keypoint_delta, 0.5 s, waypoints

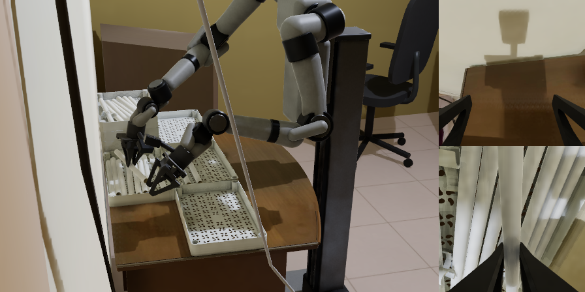R -281 775 1669, -18 98 -11, -86 -21 -47, 16. L -179 706 1372, -70 65 -29, -20 20 96, 89. Base. Camera 834, 0 39 92, 100 0 0

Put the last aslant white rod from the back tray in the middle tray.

R496479501493499498502500503 L500500500500500499500499500 B500500500
